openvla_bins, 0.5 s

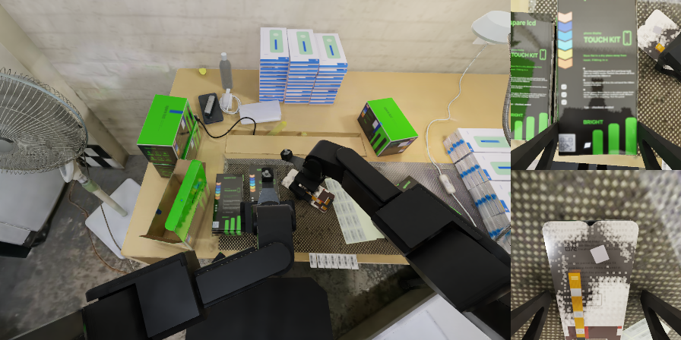R 159 50 703, -2 49 87, 62 -68 39, 92. L 27 110 576, -3 10 99, 100 -3 3, 77. Base. Camera 647, 1 -50 -87

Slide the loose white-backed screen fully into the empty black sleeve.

127 128 128 128 128 128 233 128 126 126 129 129 127 153 128 128 128
